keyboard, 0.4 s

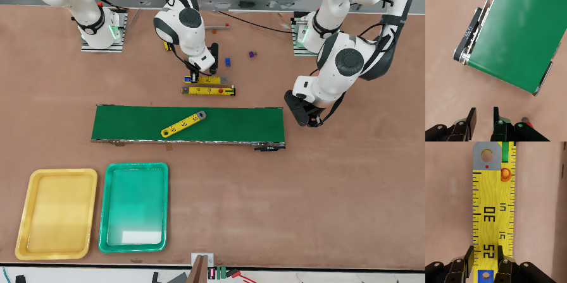R -62 969 613, 1 100 1, -2 1 -100, 34. L 343 874 383, 0 100 0, -40 0 92, 27. Camera 1036, 1 95 32, 100 -1 0

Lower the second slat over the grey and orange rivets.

R> f1 x34
